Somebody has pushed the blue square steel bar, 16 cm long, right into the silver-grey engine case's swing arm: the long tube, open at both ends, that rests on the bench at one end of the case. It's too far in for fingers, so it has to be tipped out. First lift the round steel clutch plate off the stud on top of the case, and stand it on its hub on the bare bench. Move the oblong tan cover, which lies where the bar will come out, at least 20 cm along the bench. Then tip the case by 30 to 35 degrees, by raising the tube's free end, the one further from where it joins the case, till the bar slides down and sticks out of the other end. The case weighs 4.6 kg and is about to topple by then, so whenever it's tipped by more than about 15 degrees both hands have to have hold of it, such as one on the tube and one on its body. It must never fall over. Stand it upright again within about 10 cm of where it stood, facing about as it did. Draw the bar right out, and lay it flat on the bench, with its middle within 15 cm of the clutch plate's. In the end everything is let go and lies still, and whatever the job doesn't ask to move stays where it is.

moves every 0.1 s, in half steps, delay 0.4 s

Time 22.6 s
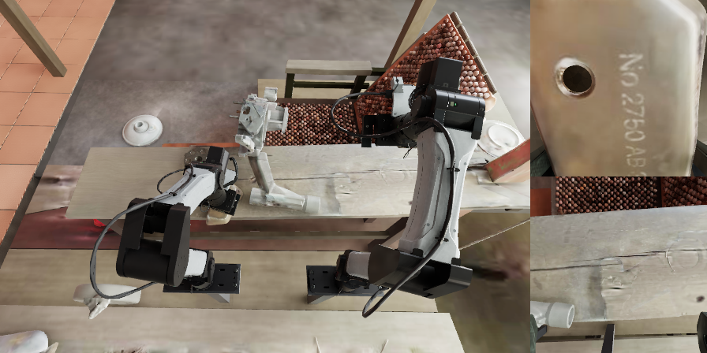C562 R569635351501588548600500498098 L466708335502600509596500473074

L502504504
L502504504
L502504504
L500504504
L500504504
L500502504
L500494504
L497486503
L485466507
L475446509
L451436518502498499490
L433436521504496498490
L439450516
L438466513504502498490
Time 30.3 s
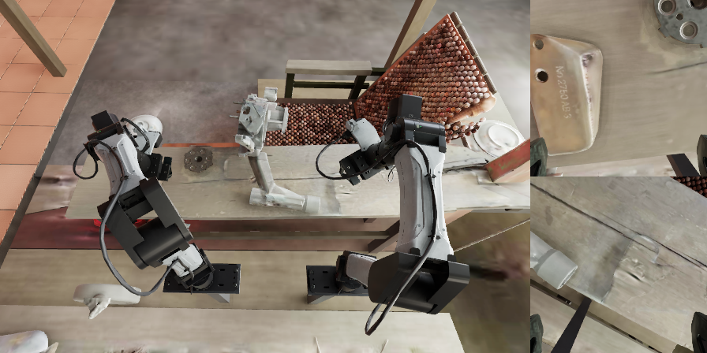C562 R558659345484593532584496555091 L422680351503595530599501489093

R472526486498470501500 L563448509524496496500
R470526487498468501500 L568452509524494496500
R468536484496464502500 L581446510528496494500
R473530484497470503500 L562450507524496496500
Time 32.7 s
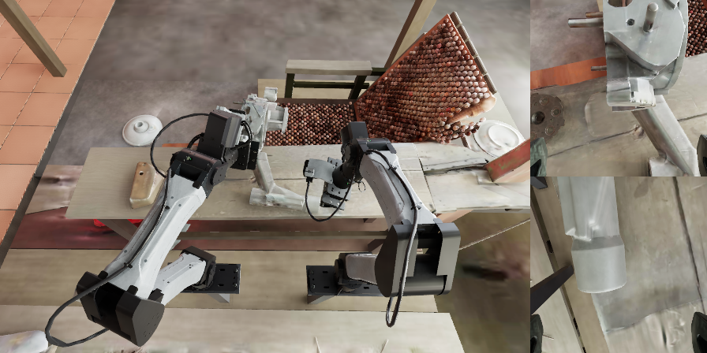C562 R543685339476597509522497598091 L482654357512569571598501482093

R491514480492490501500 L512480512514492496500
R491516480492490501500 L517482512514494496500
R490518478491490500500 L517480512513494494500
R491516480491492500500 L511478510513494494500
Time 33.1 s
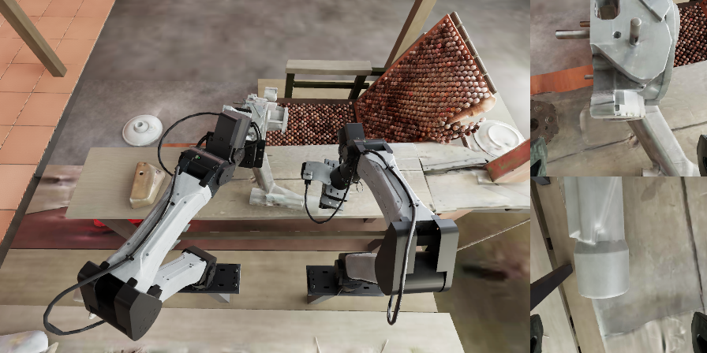C562 R542686339476597508519496598091 L484653358511568573599501484093

R494512481491494500500 L506478508513492494500
R496510482492496501500 L503478507513494494500
R498510481492496501500 L503478507511494495500
R498510481492496501500 L501480506511494495500
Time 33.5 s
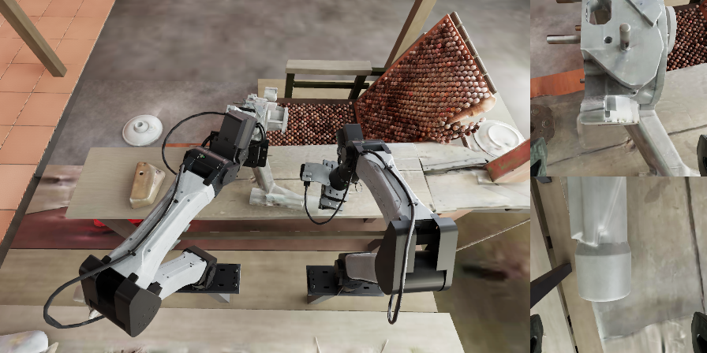C562 R541687338475597507516497599091 L486654359511567573599502484093

R498510481491496500500 L501480506511494495500
R497510479491496500500 L501480506511494495500
R498508481492496501500 L501480506511494495500
R498508481492496501500 L501480506511494495500
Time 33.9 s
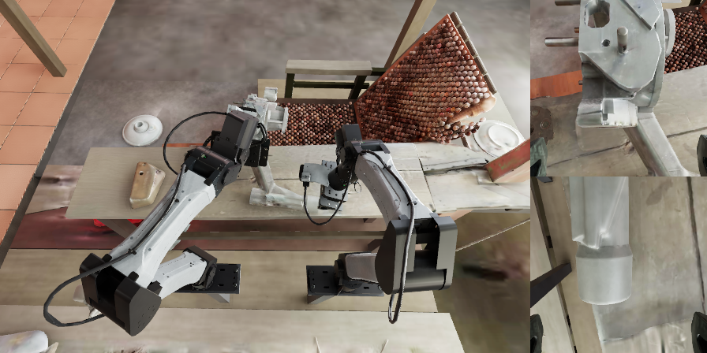C562 R541688338475597507515496599091 L487654359511567574599502484093

R498508481492496501500 L501480506511494495500
R498508481489498500500 L502482504509496496500
R497508479489498500500 L501486502507498497500
R498508481489498500500 L499488498
R498506481492498501500 L499490498
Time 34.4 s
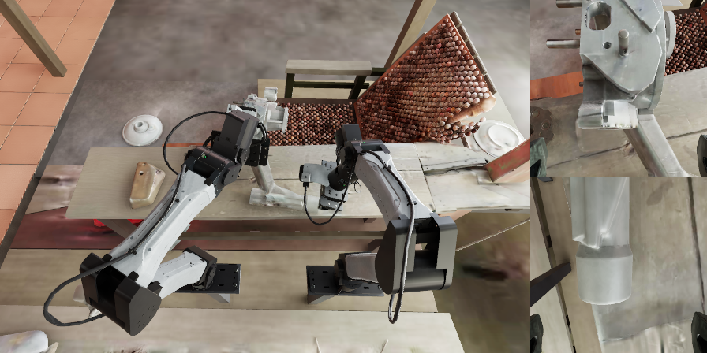C562 R541688338475597507515496599091 L487653360510565575599501485093

R496506482492498501500 L498492496
R496506482492498501500 L499492498
R498506481492498501500 L498494496
R498506481492498501500 L499492498
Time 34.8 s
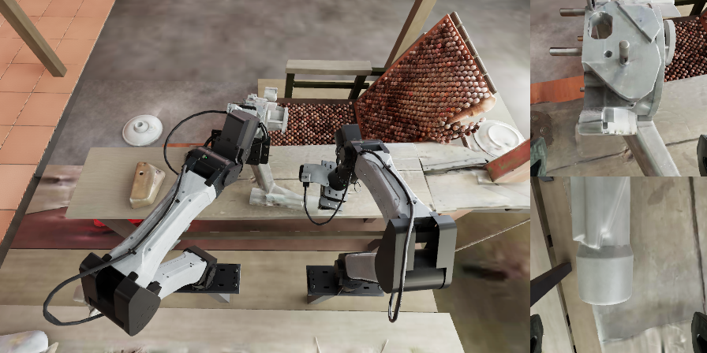C562 R541688338476597507514497599091 L487652360510564576599501486093

R498506481492498501500 L498494496
R498506481492498501500 L498492496
R498506481492498501500 L499492498
R496506482492498501500 L499492498
R497506484492498501500 L499492498
R497504488 L499492498
R496502491 L499492498
R496502491 L499492498
R496502491 L499494498
R497502493
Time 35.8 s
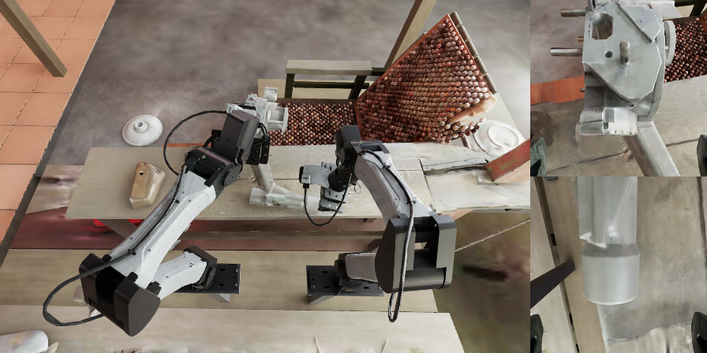C562 R541688337476597505514499599091 L487652360510564576599501486093

R497502493
R497502493
R497502493
R497502493 L502504504
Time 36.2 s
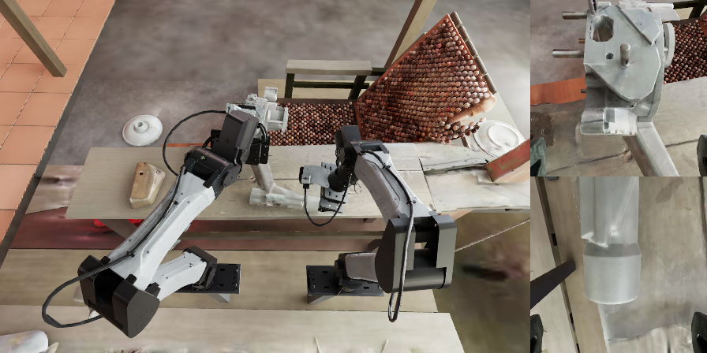C562 R541688337476597504514499599091 L487651360511563577599500486093

R497502493 L503508507
R494512496 L506520519
R492520497498502501500 L507532530
R486542502 L510546546
R482554508 L512548552
R482548515505504502500 L509538544
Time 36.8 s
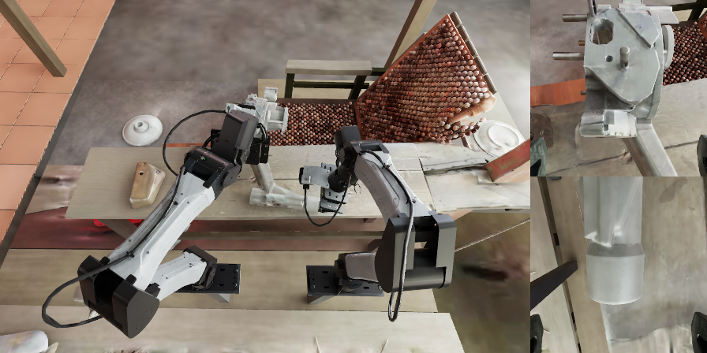C562 R541689336475597502514501599091 L487651361511562578599500486093

R485540520507506501500 L508528538
R486532526512506501500 L508520532
R485530524510506502500 L507522530
R488528521507504501500 L505524526498506501500
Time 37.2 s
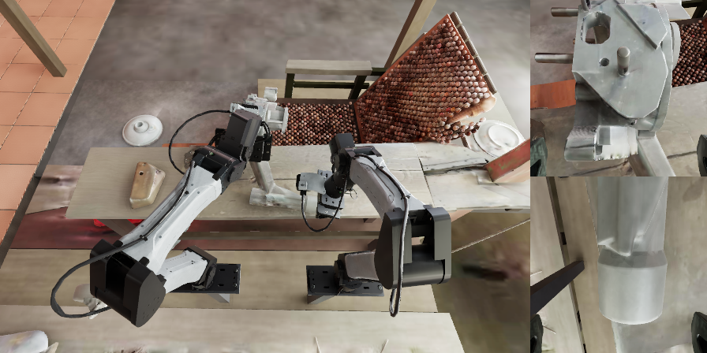C562 R540697333476597498512505599091 L488658367510563577599500488093

R489522520507504501500 L504524523496506502500
R490516518507504501500 L504522518497504503500
R490514516507504501500 L505522515
R491514515507504501500 L505520515
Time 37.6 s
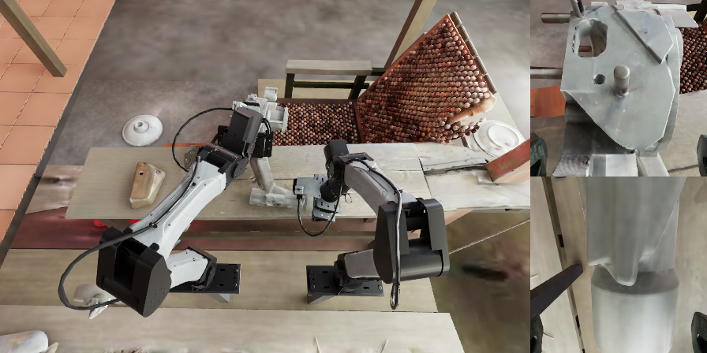C562 R538703334475597500514503599091 L489660371510562578599499487093

R491516515504504500500 L502522514
R492514512 L501520513
R493508514 L500518509
R494504511 L499518507
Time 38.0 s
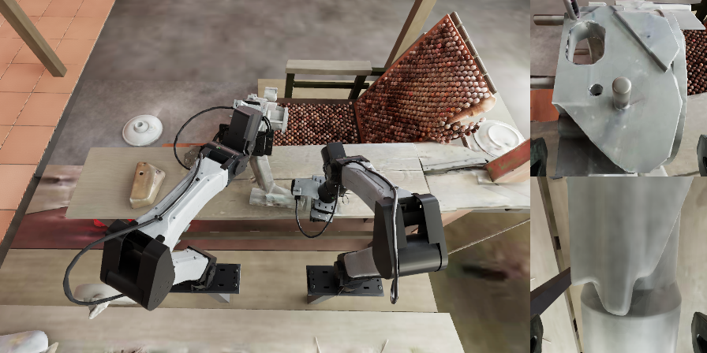C562 R537705335475597501514502599091 L490661373511562578599500487093

R496500511 L498516505
R498500510 L498518505
R497500508 L497518503495504502500
R497500508 L497518503495504502500
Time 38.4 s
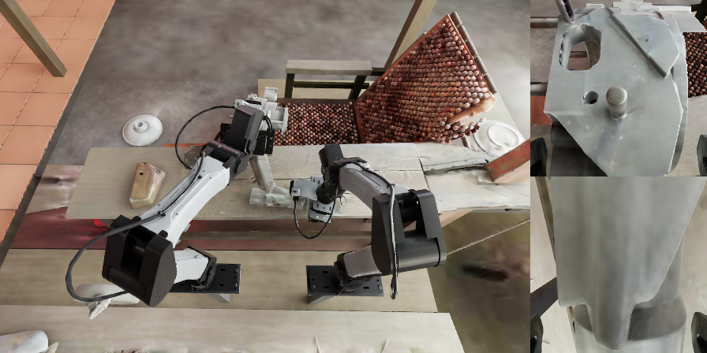C562 R537707335475597501514502599091 L490661374511561578599500487093

R497500508 L499518503495504502500
R497500508 L499518503495504502500
R497500508 L499518503
R499500507 L499518503
R500500504 L499518503
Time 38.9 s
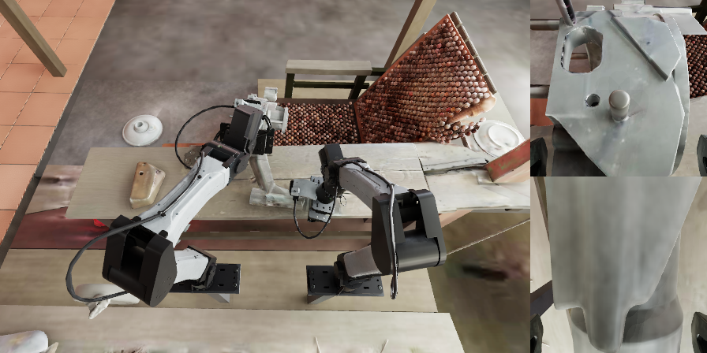C562 R536707335475597502514502599091 L490661374511561578599499487093

L499518503
L499516503
L500510500
hold
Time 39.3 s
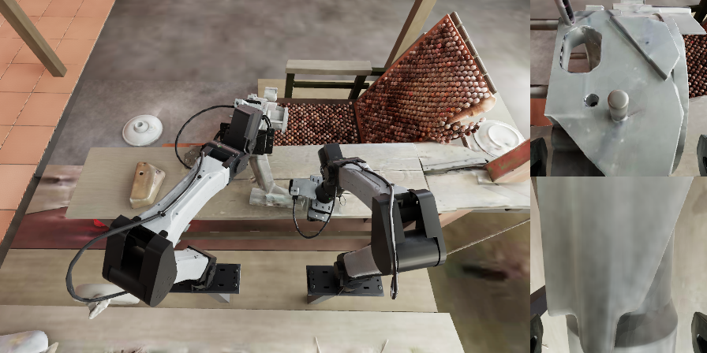C562 R536707336475597503515501599091 L490662374511562578599500486093

hold
R503500501502500499460 L500500500500500500460
R503500501502500499460 L498500501500498500460
R503500501502498499460 L498500501500498500460
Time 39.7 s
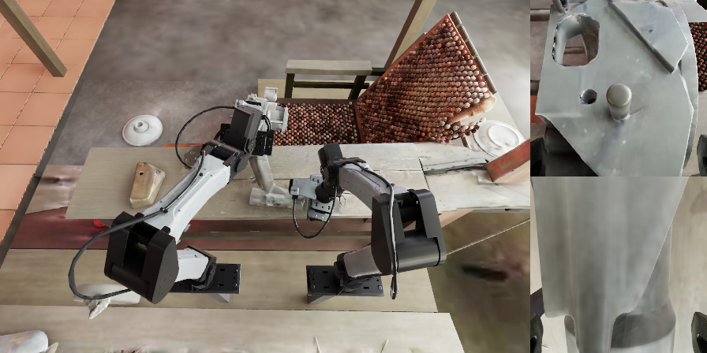C562 R536707336475597503516501599091 L490663374512563577599500485093

R501500497498498501460 L500500500500500500460
R501500497498498501460 L500500500502500499460
R501500497498500501460 L500500500500500500460
R501500497
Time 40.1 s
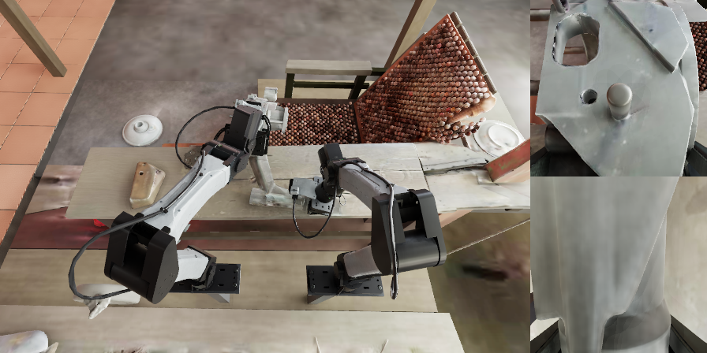C562 R536707337475597504516500599053 L490663374511563577599500485070

R501500497
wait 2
R501500497
R500500496
hold
R500500496
R500500496
R500500496
R500500496
R500500496
R500500496
R498500496
R498500496
R498500496
R500500496
R500500496
R500500496
R498500496
R498500496
R498500496
R500500496
R500500496
R498500496
R499500498499498498490 L497500499
R500498500501500497490 L495500498501500497490
R502496499502500495490 L491502495502500495490
R502496499505500491490 L485502491505500491490
R501492497508500488490 L476504487506500489490
R501490497509502485490 L473506484507500486490
R500486496509502481490 L468506482507500481490
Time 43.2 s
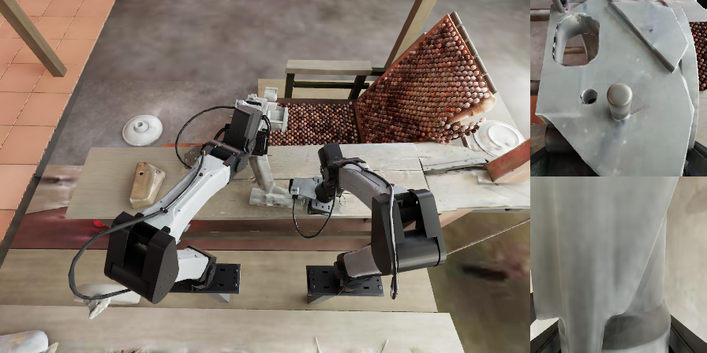C562 R536707337475597504516500599053 L490663374512562577599500485070

R500484496510502478490 L467506480506500480490
R498476496507502477490 L464506483505500478490
R499468498506500475490 L461504487503500477490
R501460502507498471490 L456506485499498474490
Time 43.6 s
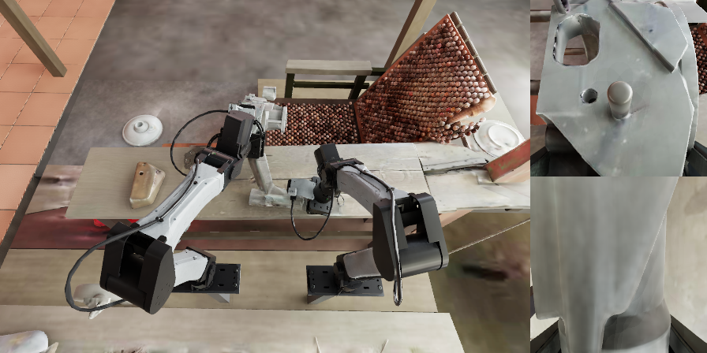C562 R535705337482598508516495599053 L486664373517558580599493485070

R501458502506498469490 L453506484497498473490
R499456503507498466490 L453508484498498470490
R499454503507498466490 L452508482498498470490
R497456503507496466490 L454508481498498470490
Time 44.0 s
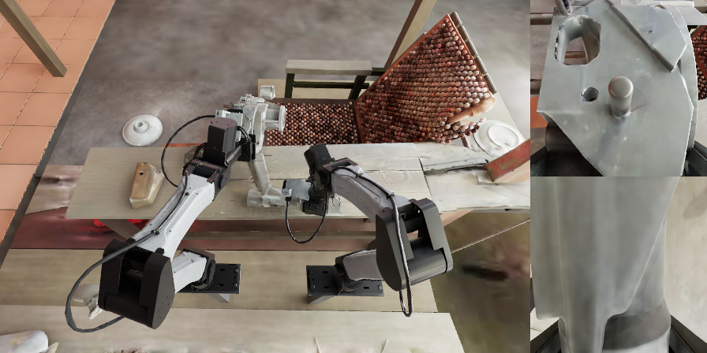C562 R534702336490599509517493598053 L482665372523553582597484483070

R497456503507496466490 L456508480498498470490
R497458503507496466490 L459510481498498472490
R495460504507498466490 L459510481498498472490
R495462504508498468490 L464510483497498475490
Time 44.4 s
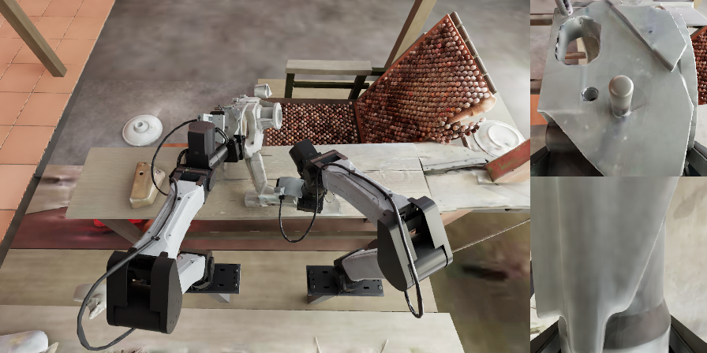C562 R532695335504599510515490598053 L475666372530549582594471483070

R497468503507498473490 L468508484496498477490
R500476504505498478490 L479506488496500482490
R499478503505498482490 L482504489497500484490
R499478503505500482490 L482506490498498486490
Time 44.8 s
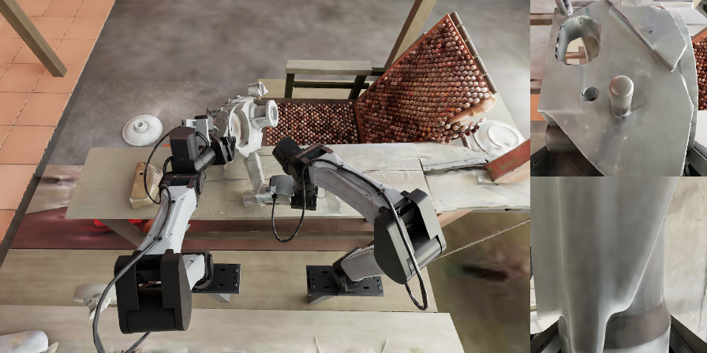C562 R529690335517598511513486598053 L469668371536543583589459483070

R499480503505500482490 L483504492498498486490
R499480503503500483490 L485504491498498486490
R499480503504500485490 L485504491498498486490
R502482504504500485490 L488504492499498487490
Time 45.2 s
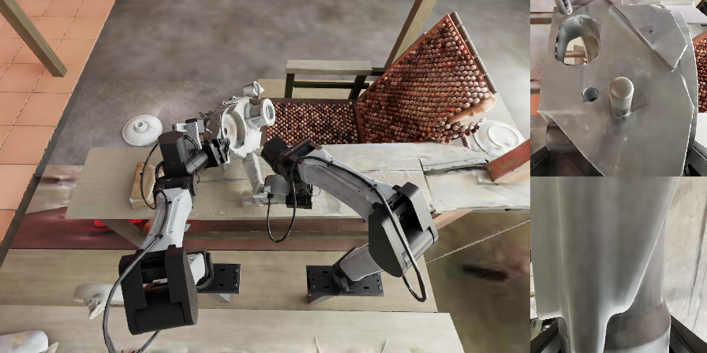C562 R527687335524596512511485598053 L466669370539541582587453483070

R502486504503500488490 L490502493500498489490
R503488503505500491490 L493500494499498492490
R506490504503500492490 L495500494497498493490
R506492504504498494490 L498498495498498495490
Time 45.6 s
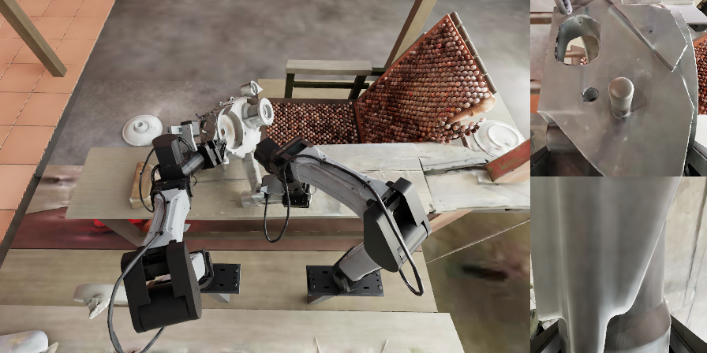C562 R526685335529595513510484598053 L463670370541539583584449483070

R506492504504498494490 L498498495498498495490
R506492504504498494490 L496498495498498495490
R506492504504500494490 L498498495498498495490
R506492504504500494490 L498498495498498495490
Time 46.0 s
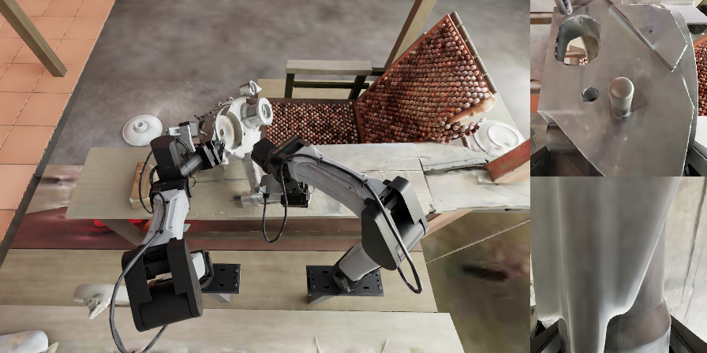C562 R526685335530595513510483598053 L463670370541538583584448483070

R506492504504500494490 L498498495498498495490
R506492504504498494490 L498498495498498495490
R506492504504498494490 L498500495498498495490
R506492504504500494490 L498498495498498495490
R506492504504500494490 L498498495498498495490
R506492504504498494490 L498498495498498495490
R506492504504500494490 L498498495498498495490
R506492504504500494490 L498498495498498495490
R506492504504500494490 L498498495498498495490
R506492504504500494490 L498498495498498495490
R506492504504500494490 L498498495498498495490
R506492504504500494490 L498498495498500495490
R506494504 L498498496
R506494504 L498498496
R506496504 L500498496
R506496504 L500498496
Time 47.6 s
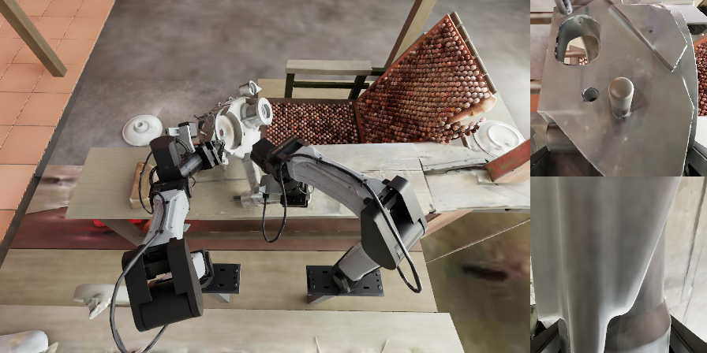C562 R526685335531594513510483598053 L463670370541538583584448483070

R506496504 L500496496
R506496504 L500498496
R508498503502500499490 L503496497497498499490
R511500504 L505494498
R515508504502500505490 L514490498498498505490
R520516504501500513490 L522486499496498511490
R524528505501498522490 L532480499496498520490
R526536504501498526490 L537480499495498524490
R527542506501498530490 L544480500494498527490
R527546506499498531490 L546480499493498529490
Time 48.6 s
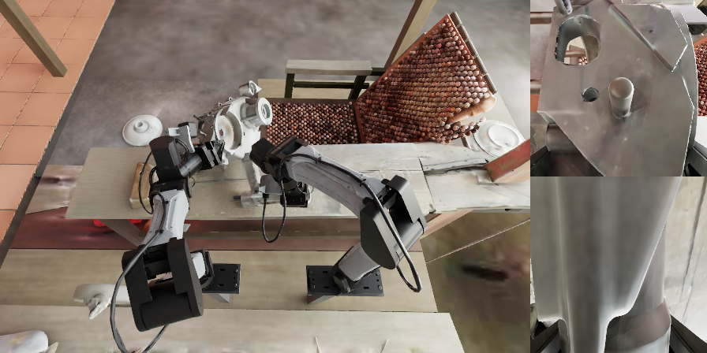C562 R527686335528595513510484598053 L464670370539539583585450483070

R526548504500498533490 L548482500492498532490
R524550505500498533490 L550486499492498532490
R520548504501498532490 L548488498493498529490
R518546505501496530490 L543490498493498529490
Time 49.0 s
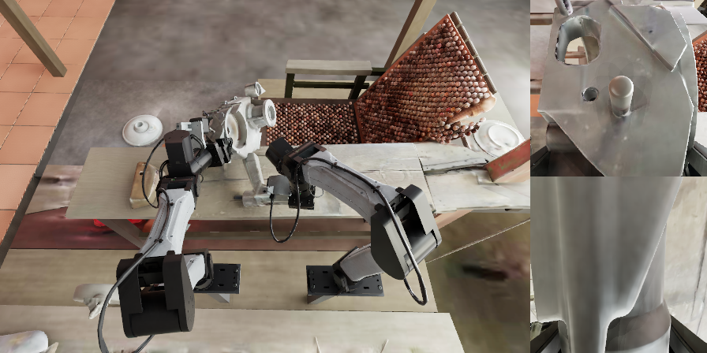C562 R530691335516598512512486598053 L470667371533545583591462484070

R513540505502496528490 L536494497494498525490
R511534504502498523490 L530496498494498520490
R509530505501498522490 L526498499493498519490
R509528505501498522490 L526500499492500517490
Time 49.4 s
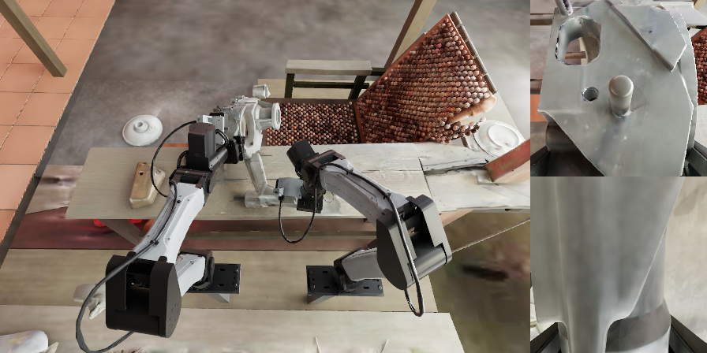C562 R533699335498599510514490598053 L479665371524551582597480484070

R507522506499498522490 L526498504490500516490
R505516506496498521490 L524496509490500516490
R504510505497500517490 L517498508490500511490
R502510505496500515490 L514498507491500509490
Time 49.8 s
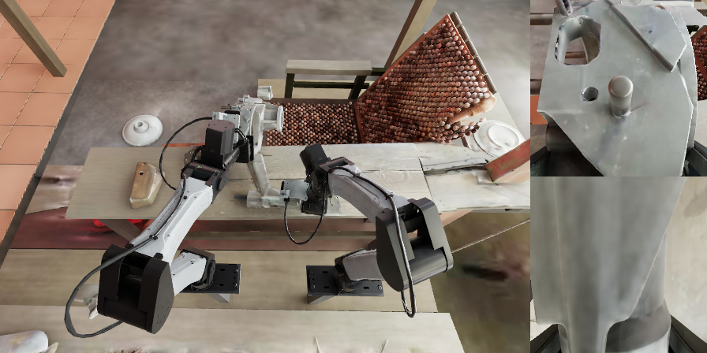C562 R535704336489599509515492599053 L484664371519555582598489485070

R502508505498500514490 L514498507493500508490
R502508505496500515490 L515498509491500509490
R502508505496500515490 L515498509491500509490
R502508505496500515490 L513500509491500509490
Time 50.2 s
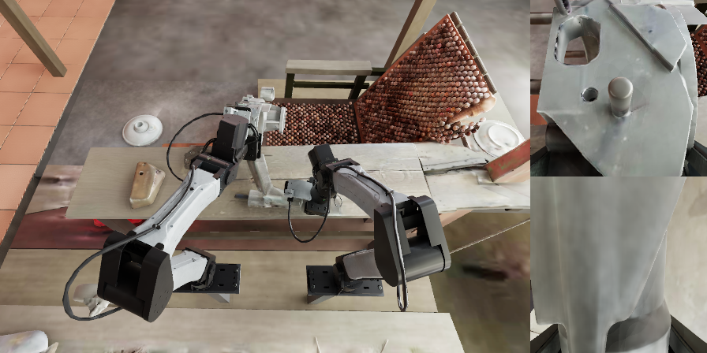C562 R535705336484598507515495599053 L486664372515558580599494485070

R501506506498500514490 L510500508493500508490
R501506506499500512490 L508500507494500505490
R500504504499502512490 L505500506
R499504503498502510490 L503500507
